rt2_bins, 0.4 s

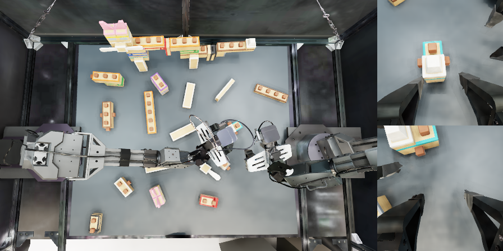R 13 -245 45, 38 19 -91, 33 -94 -6, 54. L 59 -149 38, 38 -68 -63, -86 -50 2, 50. Camera 0 0 850, 11 -2 -99, 0 -100 2

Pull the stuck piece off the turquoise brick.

0 128 128 128 128 128 128 0 130 124 124 128 128 128 22
